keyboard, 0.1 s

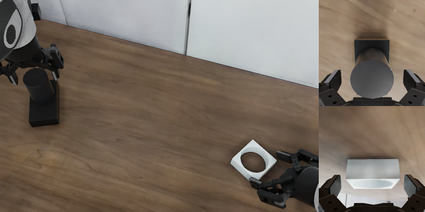R 237 799 322, -51 64 57, -74 0 -67, 85. L -288 734 520, 0 100 0, 99 0 14, 85. Camera 833, 0 86 52, 100 0 0

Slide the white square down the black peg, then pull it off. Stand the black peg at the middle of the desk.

R> a1 f2 w1 L> f2
